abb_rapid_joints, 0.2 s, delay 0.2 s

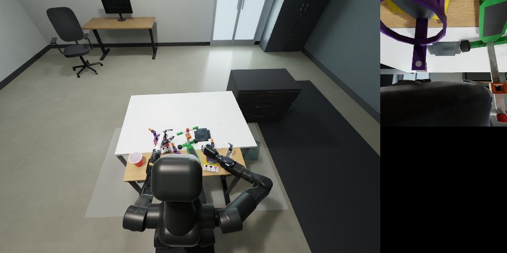R joints -47 -54 62 -10 -104 4 -6, 512 -153 152, 82 5 -57, -6 100 0, 53, tips -55 86 167, -60 155 180, -50 91 113, -69 94 108, -86 95 101. L joints -33 11 -1 0 10 10 -3, 560 108 239, 39 -90 -17, 83 27 49, 44, tips -5 113 152, -4 178 160, 16 107 102, 27 112 103, 43 113 105. Camera -95 -35 1141, 63 1 -78, 2 -100 0
T_ROB_R: MoveAbsJ [-47.4,-54.4,62.3,-9.7,-104.2,3.9,-5.7], vmax, fine, tool0;
T_ROB_R: g_MoveTo 52.6;
T_ROB_R: Set_thumb [-54.8,86.4,166.8];
T_ROB_R: Set_index [-59.8,155.0,179.8];
T_ROB_R: Set_middle [-50.4,91.4,112.9];
T_ROB_R: Set_ring [-69.3,93.9,108.5];
T_ROB_R: Set_little [-86.4,95.4,101.3];
T_ROB_L: MoveAbsJ [-32.6,11.3,-1.3,0.2,9.9,10.1,-2.9], vmax, fine, tool0;
T_ROB_L: g_MoveTo 43.6;
T_ROB_L: Set_thumb [-4.6,113.4,152.0];
T_ROB_L: Set_index [-3.7,178.4,159.6];
T_ROB_L: Set_middle [16.1,107.2,101.6];
T_ROB_L: Set_ring [26.6,112.0,103.3];
T_ROB_L: Set_little [42.7,113.3,105.2];

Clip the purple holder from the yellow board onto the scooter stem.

T_ROB_R: MoveAbsJ [-45.8,-56.1,61.8,-6.5,-103.5,5.4,-9.3], vmax, fine, tool0;
T_ROB_R: g_MoveTo 57.7;
T_ROB_R: Set_thumb [-54.8,86.9,166.6];
T_ROB_R: Set_index [-59.8,154.9,179.8];
T_ROB_L: g_MoveTo 49.6;
T_ROB_L: Set_thumb [-4.6,113.8,151.9];
T_ROB_L: Set_index [-3.7,177.9,159.7];
